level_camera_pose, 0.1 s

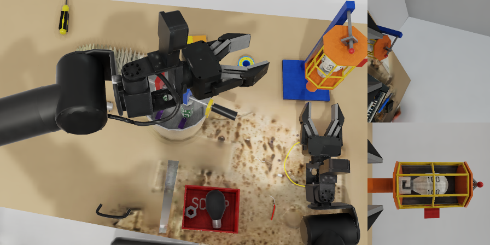R 338 945 306, 5 -16 99, 100 1 -5, 58. L 119 632 299, 93 12 34, 36 -29 -88, 60. Camera 1087, 0 96 27, 100 0 0
R585736326505484599600501495058 L530658325593512534536471412060

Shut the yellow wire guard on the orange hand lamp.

R584734324505484599600501495059 L530658325593511534536471412060
